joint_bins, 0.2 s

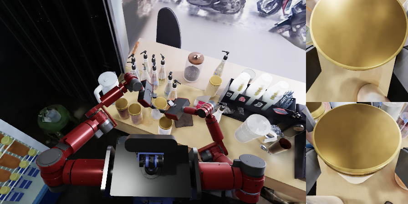R joints 136 -99 66 81 -144 74 -18, 456 -73 190, 44 70 -56, 83 -56 -6, 78. L joints -153 -114 139 -48 -54 82 40, 482 2 203, -4 -50 -86, -100 8 0, 72. Camera -128 -8 1232, 51 1 -86, 3 -100 0

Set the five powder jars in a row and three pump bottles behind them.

129 127 128 127 127 128 128 255 128 128 128 128 128 128 128 185
